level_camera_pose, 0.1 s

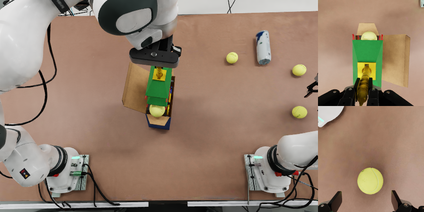R 782 930 356, -22 93 -30, -32 23 92, 88. L -7 541 353, 0 100 0, -99 0 15, 19. Camera 1039, -1 94 35, 100 1 0
R696732339478593470468523592088 L498635338500600500401500515019

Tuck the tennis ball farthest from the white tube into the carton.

R697735339475593472469520593089 L498635338500600500401500515000
